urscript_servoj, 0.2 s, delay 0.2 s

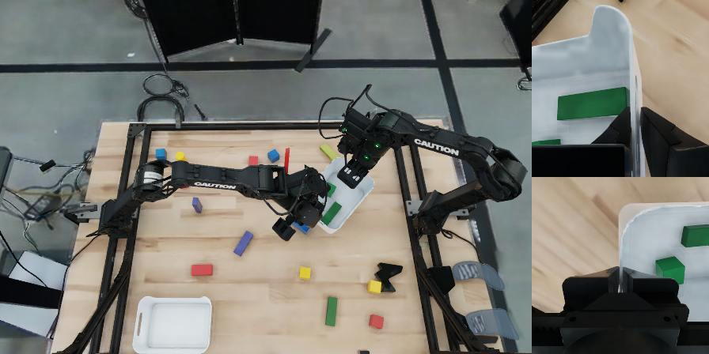R joints -37 80 59 -63 -7 7, 129 -245 133, -4 16 -99, -73 66 14, 2. L joints 3 128 107 -32 11 48, -7 -120 127, -17 -60 -78, -70 64 -33, 5. Camera -314 2 1072, 42 1 -91, 0 -100 -2
servoj([-0.6400, 1.4020, 1.0294, -1.0963, -0.1271, 0.1190]) # right
rq_move(250) # right
servoj([0.0529, 2.2384, 1.8750, -0.5582, 0.1912, 0.8408]) # left
rq_move(238) # left

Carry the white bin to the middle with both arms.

servoj([-0.5881, 1.4919, 1.1099, -1.0825, -0.1231, 0.1601]) # right
rq_move(255) # right
servoj([0.0576, 2.1399, 1.7184, -0.5078, 0.1894, 0.8366]) # left
rq_move(255) # left
